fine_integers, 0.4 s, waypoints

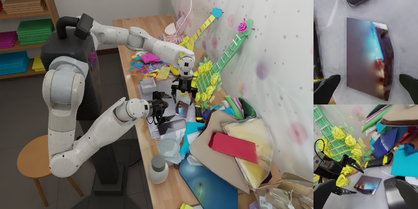R 392 -76 190, 74 50 -46, 13 -77 -62, 82. L 491 113 27, -8 -24 -97, -95 30 0, 82. Camera 288 -803 945, 4 70 -71, 100 -6 0
39171,-7611,19008,-22286,1990,-10576,8240,49149,11270,2665,17336,-23565,2245,8240

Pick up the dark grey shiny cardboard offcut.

39181,-7628,19013,-22282,1985,-10575,8240,49000,11170,1899,17275,-23564,2253,8240
